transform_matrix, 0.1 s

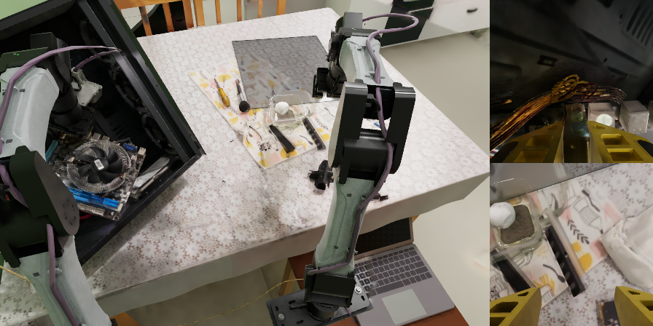R 437 -420 170, 40 -20 -89, -43 -90 0, 52. L 479 212 199, 38 16 -91, -43 -84 -32, 14. Camera -124 -5 719, 59 -18 -78, -30 -95 -1
right matrix: 0.805 -0.434 0.405 0.437 -0.385 -0.901 -0.199 -0.420 0.451 0.004 -0.893 0.170; gripper: 0.052
left matrix: 0.820 -0.431 0.375 0.479 -0.516 -0.842 0.160 0.212 0.247 -0.325 -0.913 0.199; gripper: 0.014

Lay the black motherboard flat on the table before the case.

right gripper: 0.053
left matrix: 0.809 -0.430 0.401 0.476 -0.524 -0.836 0.161 0.211 0.266 -0.341 -0.902 0.218; gripper: 0.000
